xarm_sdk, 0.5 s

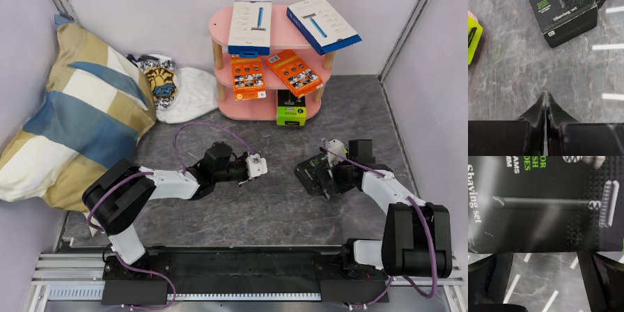R 251 -290 31, 44 23 -87, 46 -89 -1, 77. L 275 -62 97, 27 -90 -34, -93 -15 -33, 0. Camera -175 -3 944, 51 3 -86, 0 -100 -3
right.set_servo_cartesian([250.6, -289.7, 30.7, -179.5, -30.0, 27.1])
right.set_gripper_position(768)
left.set_servo_cartesian([274.8, -61.8, 97.3, -136.3, -61.8, -120.7])
left.set_gripper_position(0)

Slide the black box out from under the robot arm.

right.set_servo_cartesian([282.1, -252.8, 42.9, -179.1, -31.9, 20.0])
right.set_gripper_position(766)
